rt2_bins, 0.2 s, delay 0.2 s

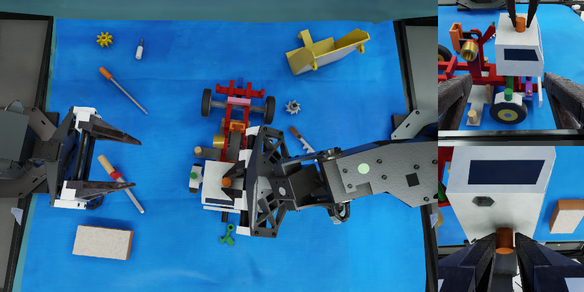R -83 -4 169, 6 50 -87, -99 11 -1, 15. L -56 153 198, -6 -99 -12, -100 6 2, 62. Camera -136 20 657, 23 -1 -97, 1 -100 1

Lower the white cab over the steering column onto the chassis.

0 128 128 124 128 128 128 255 128 128 128 128 128 128 1
